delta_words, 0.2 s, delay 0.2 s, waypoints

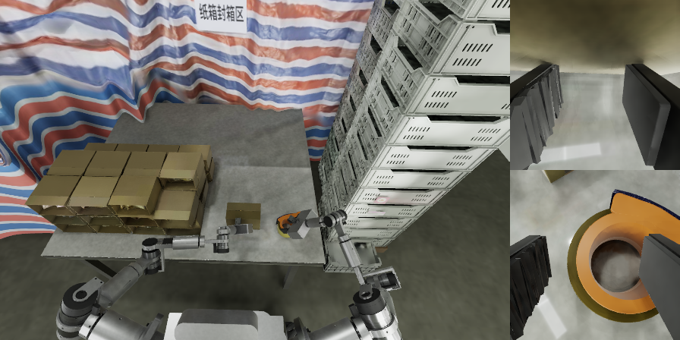R 178 1152 558, -46 83 32, 58 0 82, 57. L -45 1199 564, 25 86 45, 96 -27 -3, 40. Camera 1245, 1 78 62, 100 -1 0

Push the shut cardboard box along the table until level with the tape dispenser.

R right 3 down 3 tipaway 0 open 1 L left 2 away 5 cw 1 close 1
